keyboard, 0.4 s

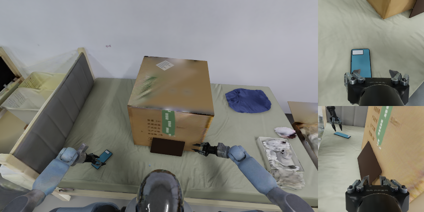R 261 1052 567, -73 54 42, 36 -23 91, 30. L -399 1185 522, 42 87 28, 74 -15 -65, 84. Camera 1241, 1 74 67, 100 -2 0

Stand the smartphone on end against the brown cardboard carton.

L> a42 f27 w3 i3 q5 j7 z12
